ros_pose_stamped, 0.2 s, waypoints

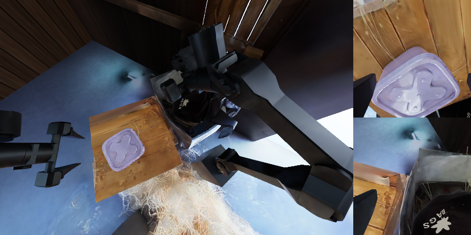R 352 -308 277, 76 0 -65, 1 -100 1, 86. L 388 124 162, 0 -30 -95, 80 -58 18, 86. Camera 127 -121 596, 31 -26 -91, -61 -79 1
right_pose: {position: {x: 0.3523, y: -0.3085, z: 0.2771}, orientation: {x: 0.908, y: 0.007, z: 0.419, w: 0.001}}
right_gripper: {position: 0.0860}
left_pose: {position: {x: 0.3879, y: 0.1239, z: 0.1615}, orientation: {x: 0.886, y: 0.438, z: -0.068, w: 0.138}}
left_gripper: {position: 0.0860}

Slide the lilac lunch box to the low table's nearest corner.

left_pose: {position: {x: 0.3946, y: 0.1078, z: 0.1430}, orientation: {x: 0.886, y: 0.438, z: -0.065, w: 0.139}}
